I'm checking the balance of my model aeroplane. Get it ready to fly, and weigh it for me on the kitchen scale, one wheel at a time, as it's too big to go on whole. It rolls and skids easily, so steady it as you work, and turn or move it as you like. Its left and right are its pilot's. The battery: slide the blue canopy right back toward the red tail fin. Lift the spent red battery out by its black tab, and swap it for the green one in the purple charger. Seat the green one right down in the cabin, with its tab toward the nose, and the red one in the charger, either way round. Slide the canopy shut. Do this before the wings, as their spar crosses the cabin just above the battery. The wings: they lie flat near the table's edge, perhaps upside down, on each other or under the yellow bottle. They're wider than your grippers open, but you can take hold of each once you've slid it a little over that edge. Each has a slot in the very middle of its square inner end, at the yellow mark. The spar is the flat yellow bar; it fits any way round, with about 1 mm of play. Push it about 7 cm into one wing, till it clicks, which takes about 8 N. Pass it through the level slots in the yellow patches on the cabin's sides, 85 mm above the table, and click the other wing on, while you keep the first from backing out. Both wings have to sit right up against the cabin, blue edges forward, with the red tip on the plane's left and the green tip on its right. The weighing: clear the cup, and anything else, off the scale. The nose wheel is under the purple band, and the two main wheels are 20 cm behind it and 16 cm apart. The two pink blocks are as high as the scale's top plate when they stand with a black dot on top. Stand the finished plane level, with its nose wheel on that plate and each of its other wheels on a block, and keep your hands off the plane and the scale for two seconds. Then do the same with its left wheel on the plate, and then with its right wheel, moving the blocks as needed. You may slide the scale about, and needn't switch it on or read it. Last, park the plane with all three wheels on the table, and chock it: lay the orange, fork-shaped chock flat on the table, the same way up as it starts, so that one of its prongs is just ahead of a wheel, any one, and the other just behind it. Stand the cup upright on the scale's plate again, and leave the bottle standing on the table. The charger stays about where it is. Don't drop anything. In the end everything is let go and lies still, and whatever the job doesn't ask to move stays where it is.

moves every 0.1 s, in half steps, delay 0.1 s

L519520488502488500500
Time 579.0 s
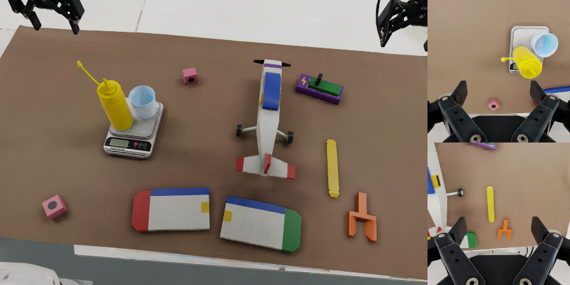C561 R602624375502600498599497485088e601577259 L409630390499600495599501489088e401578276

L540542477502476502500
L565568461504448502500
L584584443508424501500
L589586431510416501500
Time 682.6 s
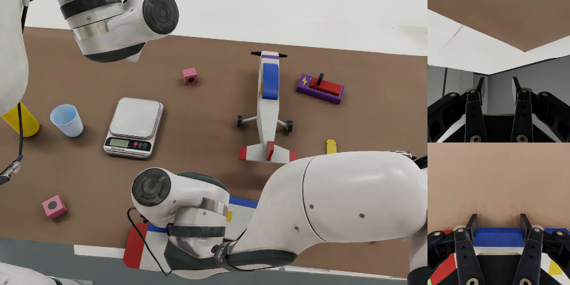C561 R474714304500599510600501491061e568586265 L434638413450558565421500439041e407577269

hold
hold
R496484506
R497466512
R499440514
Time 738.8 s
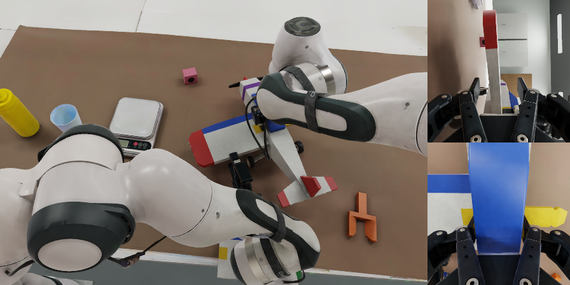C561 R542691368500600499594500533057e590581268 L514692339469502595499400501056e453604283

L428474425491460463500
L401468411490450451500
L386466398490444443500
L374468395493438436500
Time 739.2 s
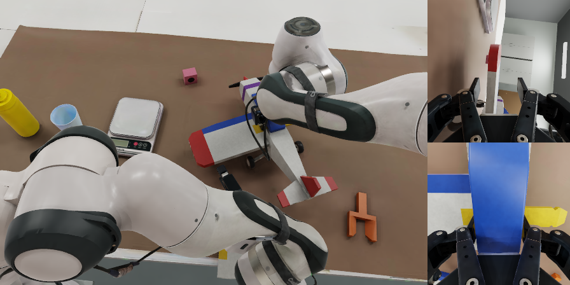C561 R542691368500600499594500533057e590581268 L502689327452515586477403504056e449598280

L364472396497434432500
L365480408499432432500
L367484420503432432500
R500500500500500500531 L375484435507430433500
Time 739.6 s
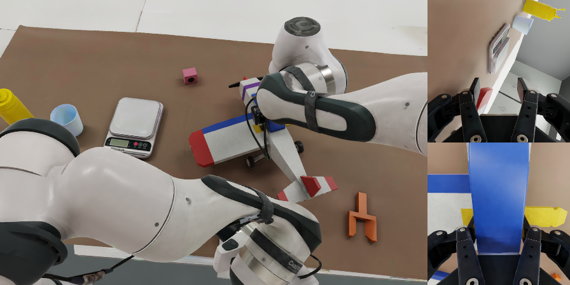C561 R542691368500600499594501533057e590581268 L484686313434537566446416493056e437588273

R500500500500500500531 L379484445511428435500
R500500500500500500531 L388484458513426437500
R502502498500500500524 L397486470515426439500
R502510496498500500511 L407488487517424440500
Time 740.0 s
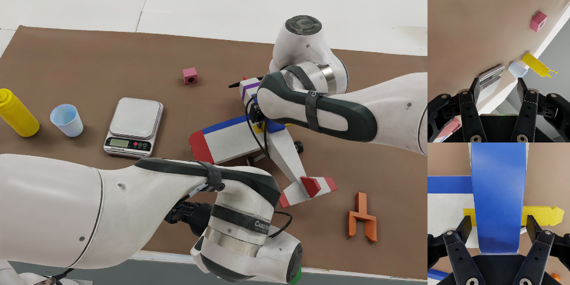C561 R542689369499600501594500533088e590580267 L469685307429557542430437466056e421579262

R502518494 L414488499520422442500
R502490494 L425490514520420444500
R500460494 L434494523520418444500
R498426496 L445496538520418446500
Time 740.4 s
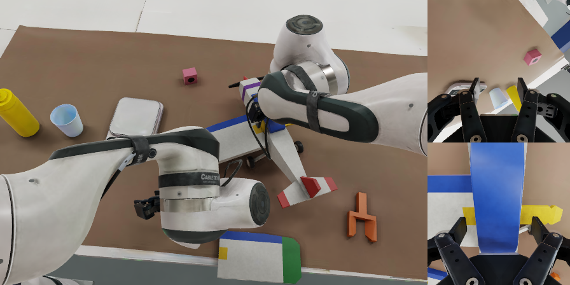C561 R542689369500600501594500533088e590580266 L457683311435573521435462434056e408576249

R498398496 L454498548520416448500
R481406483496498498462 L463498561520416450500
R466426471496498498462 L471500570520414452500
R435458433491494493463 L480500584519412454500
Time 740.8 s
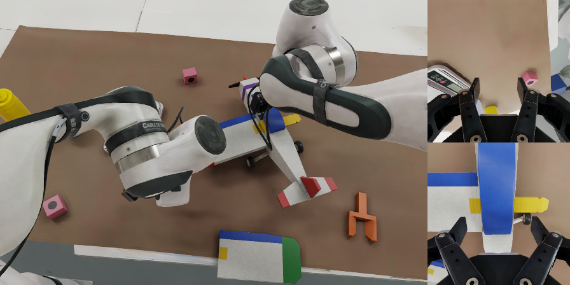C561 R541676367501600501594499534071e590579262 L450683322451587506461484409056e402576244

R412484402487492487479 L487500593519412456500
R409496363484488475495 L496500607517412457500
R419498338483484465500 L505498618515410457500
R448496323488478453500 L516498629513410459500
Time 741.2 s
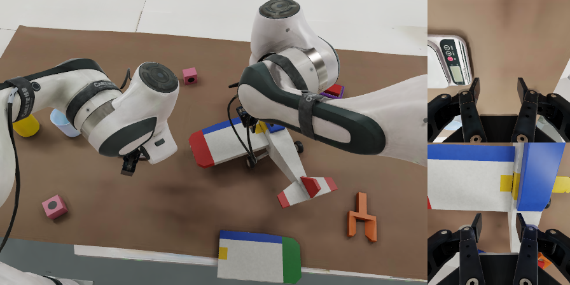C561 R528675349510599492592494539050e588578258 L445683338471596500501501400056e402576246

R474496317492474446500 L525500639511410459500
R500498315499470440500 L530506632507418463500
R516502314507466435500 L534510624503424466500
R532506317519458432500 L533512594500440472500
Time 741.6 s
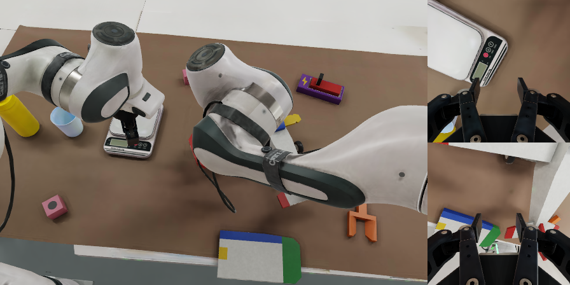C561 R523675320539592491580471552050e584577252 L445682357491600502542506409056e403575253

R542510318527452432500 L531510568498452478500
R551512330539446435500 L529508540495470486500
R556514341547440438500 L528504520495482490500
R558516363556436448500 L527502510494488494500
